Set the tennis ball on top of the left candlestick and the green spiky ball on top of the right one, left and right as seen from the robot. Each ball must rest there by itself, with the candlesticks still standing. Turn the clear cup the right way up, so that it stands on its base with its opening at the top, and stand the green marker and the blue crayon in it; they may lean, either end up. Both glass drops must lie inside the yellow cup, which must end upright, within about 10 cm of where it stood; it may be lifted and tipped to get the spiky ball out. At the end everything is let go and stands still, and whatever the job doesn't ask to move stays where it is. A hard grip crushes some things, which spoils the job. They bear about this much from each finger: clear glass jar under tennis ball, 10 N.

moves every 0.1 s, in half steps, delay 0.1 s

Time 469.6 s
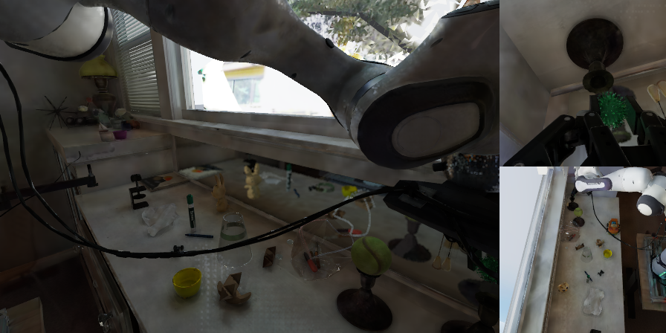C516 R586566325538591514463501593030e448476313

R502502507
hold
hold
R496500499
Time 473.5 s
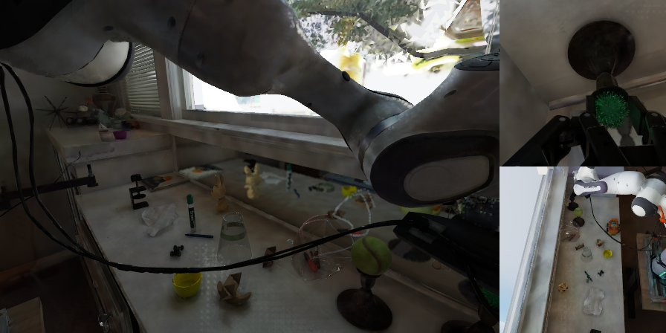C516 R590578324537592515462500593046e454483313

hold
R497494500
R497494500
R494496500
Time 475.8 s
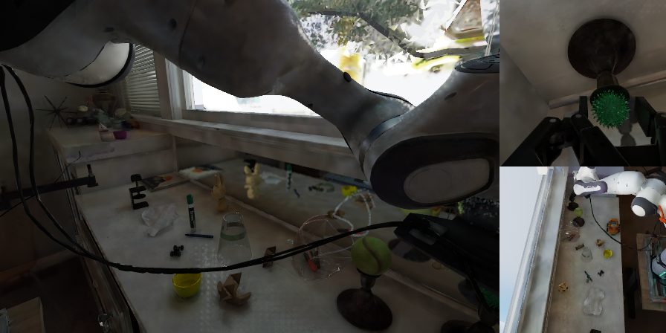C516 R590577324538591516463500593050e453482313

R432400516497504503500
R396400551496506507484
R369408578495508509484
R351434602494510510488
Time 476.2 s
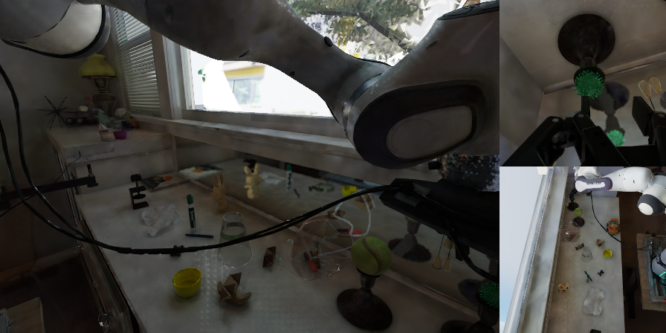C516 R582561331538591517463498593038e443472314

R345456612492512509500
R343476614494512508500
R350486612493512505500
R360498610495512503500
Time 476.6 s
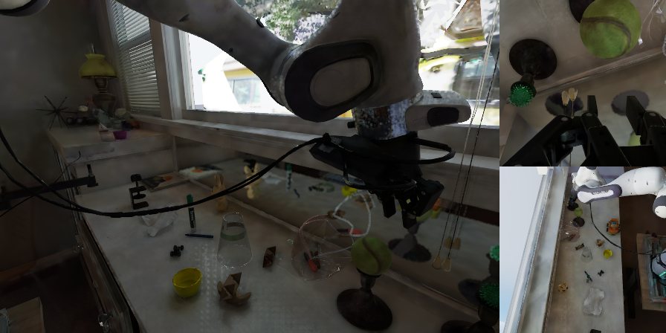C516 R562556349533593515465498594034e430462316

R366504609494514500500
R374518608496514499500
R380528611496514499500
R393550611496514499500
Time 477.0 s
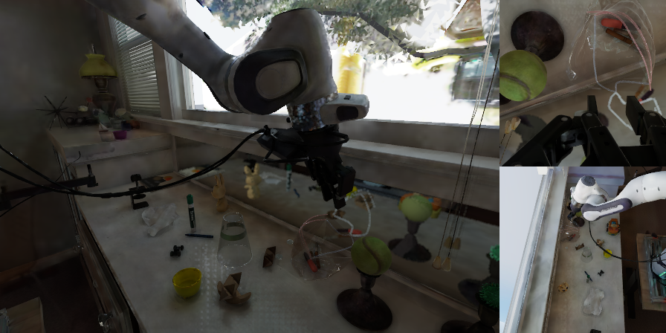C516 R540558369531594512469498595034e420456318

R404568610496514499500
R429600602497514497500
R453626596497514497500
R492644574497512497500
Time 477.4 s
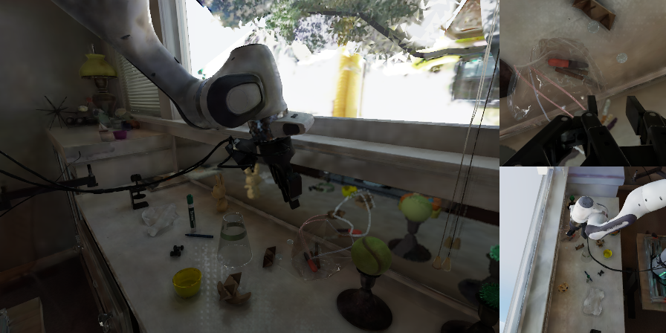C516 R522568387529595510473498596034e416456322

R522654558495512496500
R543630539495510496500
R552600531497508495500
R551556527500506494500
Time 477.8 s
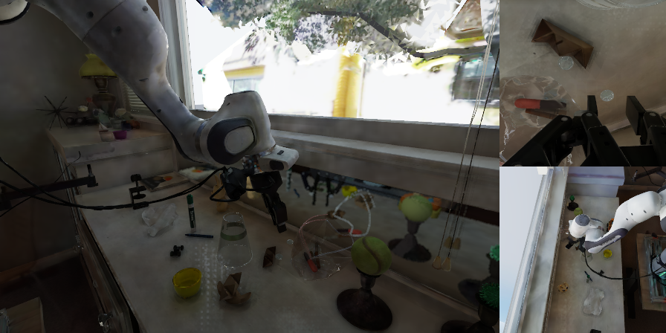C516 R518588393527596507476500597034e421463332

R543524523501506496500
R539506519501506496500
R533498517502506494500
R530500515501506496500
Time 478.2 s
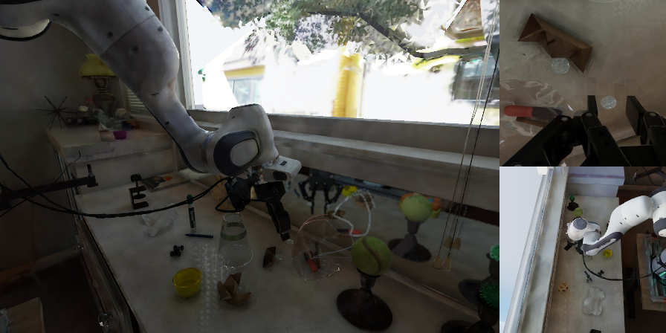C516 R521593395528596506477501597034e424466336

R528504513501506496500
R525506511
R520506507
R514506502
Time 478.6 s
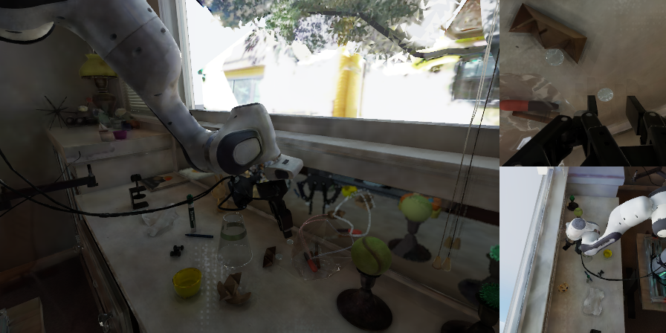C516 R523593396529595507479500598034e425467336

R508502499
R503498497
R500496497
R498496496
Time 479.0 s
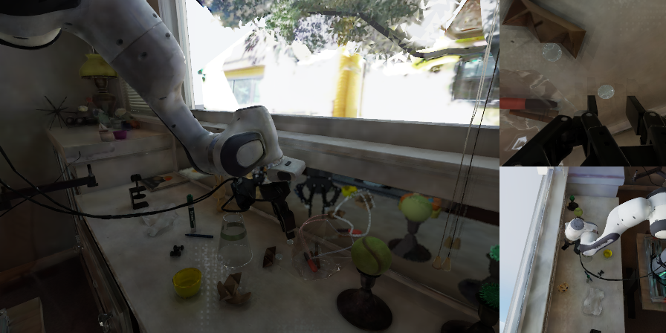C516 R525594397530595506480500598034e426469338

R497496497
R494496498
R494498498
R494498498
R494498498
R495498496
R495498496
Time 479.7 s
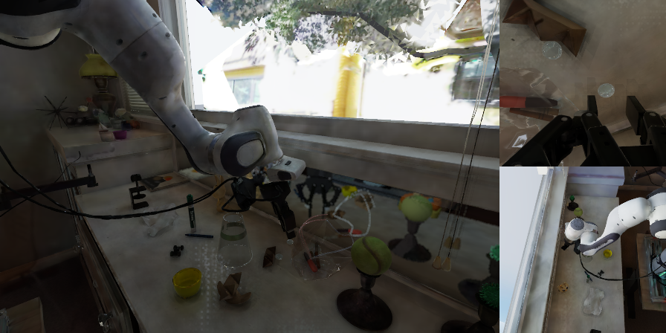C516 R525594397530595506479500598034e426469338

R495498496
R495498496
R494498498
R496498499
R496496499
hold
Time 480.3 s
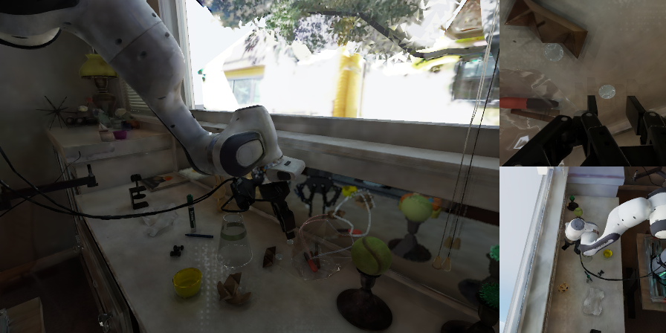C516 R524594397530595506479501598034e426468337

hold
hold
hold
hold
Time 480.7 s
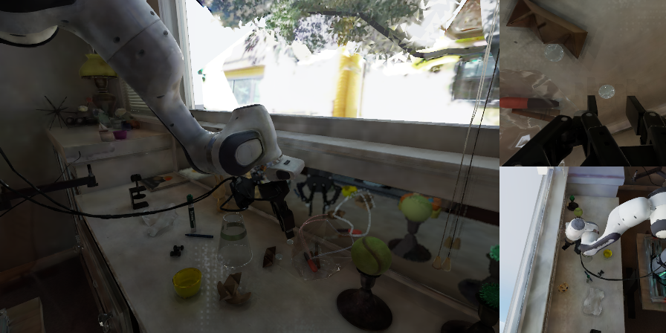C516 R524593396530595506479500598034e426468337

hold
R506514502
R509526505
R513534506
R519542508
R519542508
R519538508
R519528508
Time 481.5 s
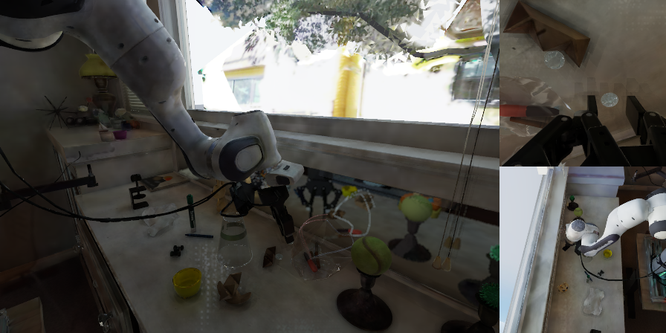C516 R524597396530595505479501598034e426469338

R519520511
R518514513
R518512513
R518512513
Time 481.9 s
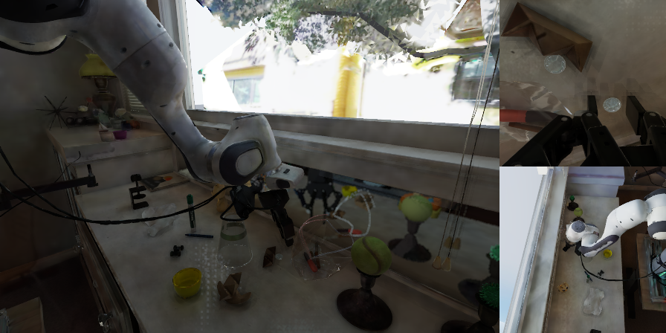C516 R524598396530595505479501598034e427470339

R518512513
R517512511
R509512511
R504508508
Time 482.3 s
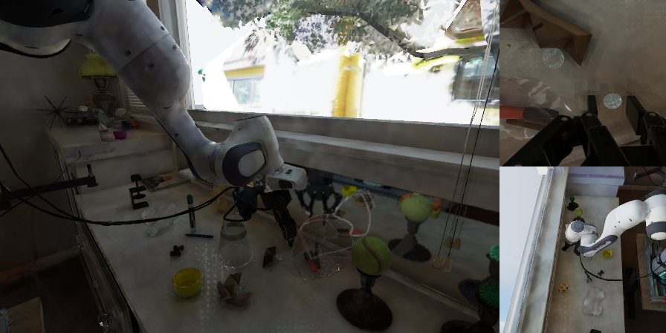C516 R526599396531595505479501598034e428471340

R500504506
R497498503
R496498499
R497498497
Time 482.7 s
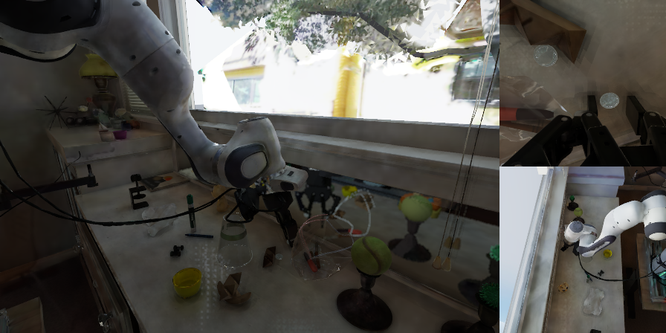C516 R527600398531595506480500598034e429473340

R497498497
R497498497
R497498497
R497498497
R497498497
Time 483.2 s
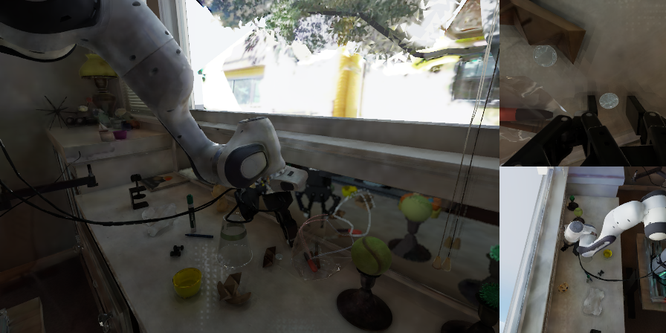C516 R527600398531595506480500598034e429473340

R497498497
R497498497
R495498496
R495498496
R495498496
R495498496
R495498496
R495498496499500502466
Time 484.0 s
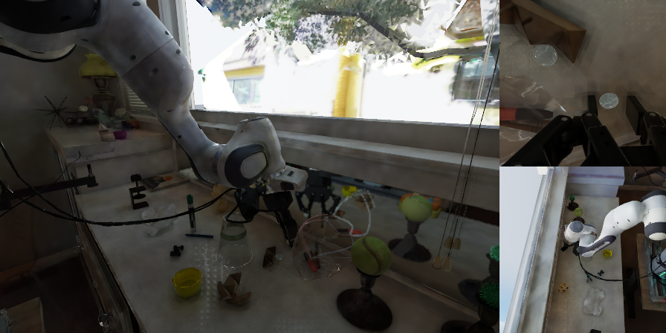C516 R527600398531595506479500598034e429473340

R495498496499500502466
R495498496499500502470
R497498497500500500479
R498498499500500500483
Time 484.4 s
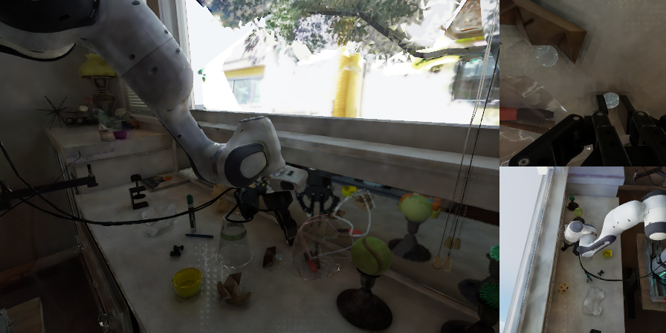C516 R526600397530595506479501598018e429472340

R498498499500500500483
R500498500500500500483
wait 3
R494480498500498500490
R487462494
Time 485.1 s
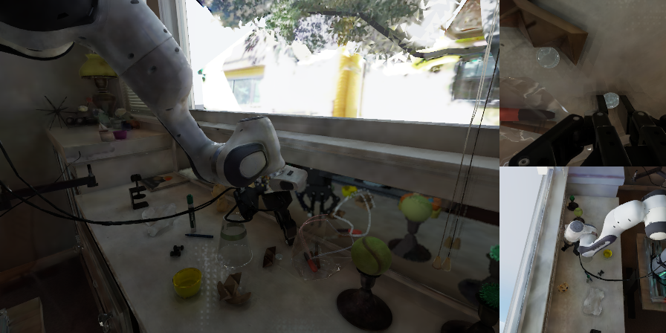C516 R526600397530595506479500598018e428471339

R465424467495484503490
R444396442490472505490
R426382408485458508490
R418378381482448509490
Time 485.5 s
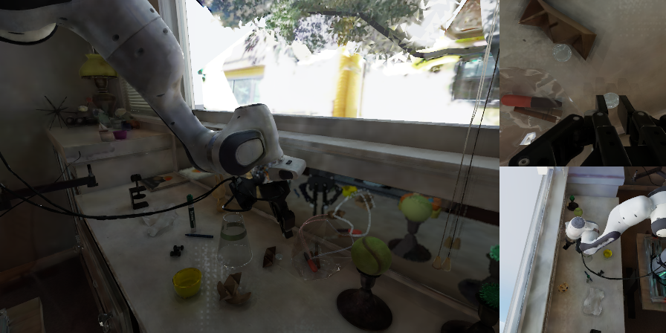C516 R522591394527596506471502596018e424466334

R400402361480434512490
R388424353478424513490
R363462368479414516490
R346488388480406517490
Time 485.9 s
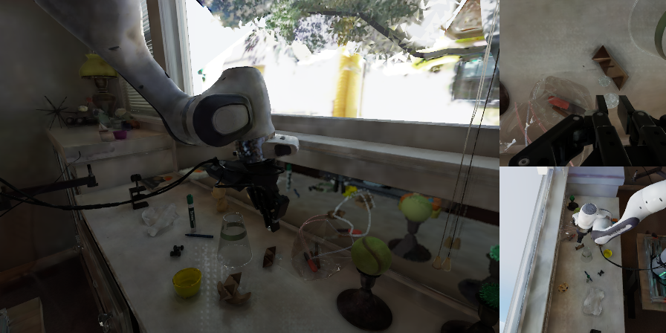C516 R507576373517599504437508578018e412453316

R331514415483406517490
R327528432487406515490
R339534442490416512490
R354532450494426510490
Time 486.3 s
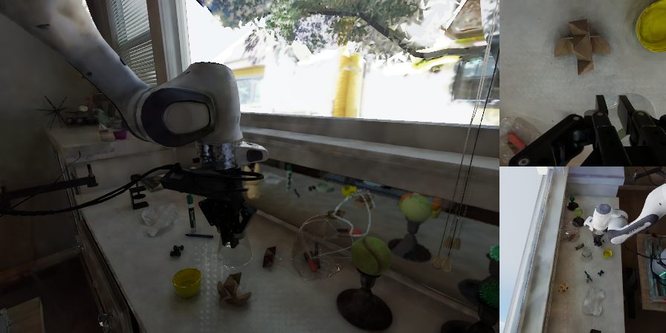C516 R485579362505600502411504545018e402449305

R392522461496444507490
R424512469497458503490
R463500482498476499490
R489494491500488497490
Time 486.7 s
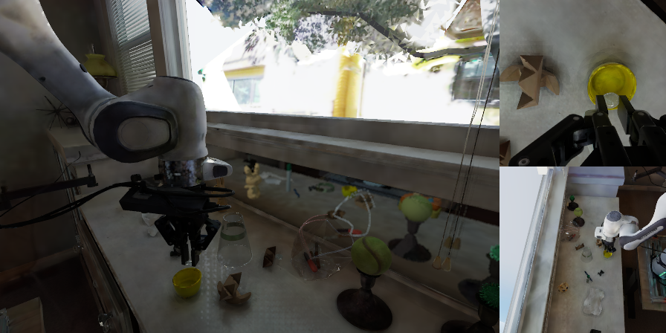C516 R467584356498600500402498518018e395448298

R506492500500494494490
R513490503
R516492503
R516492503
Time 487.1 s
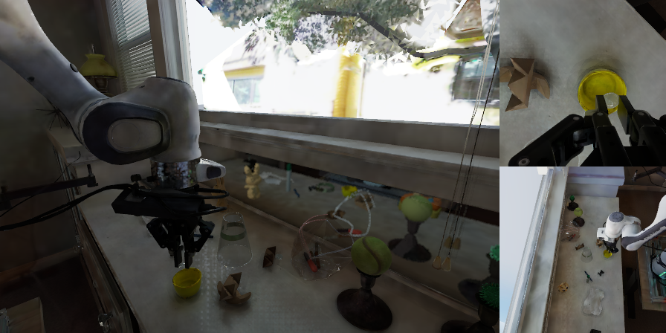C516 R464584355498600500401498514018e393448296

R515492504
R512494505
R512496505
R509498505
